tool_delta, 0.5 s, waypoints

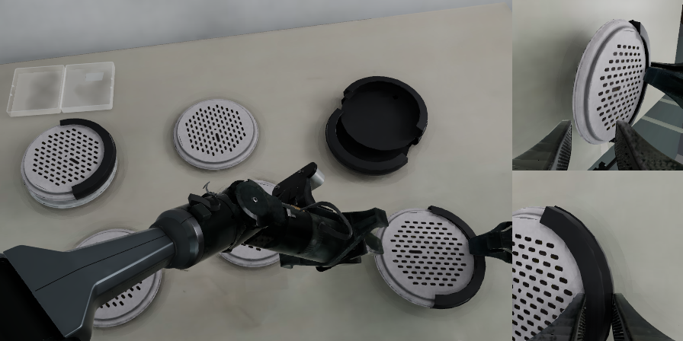R 328 652 259, -52 82 24, 85 49 18, 20. L 145 614 237, 76 65 7, 65 -76 5, 32. Camera 709, 0 86 51, 100 0 0

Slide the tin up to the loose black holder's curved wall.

R497505508499502503480 L500501499499500499501
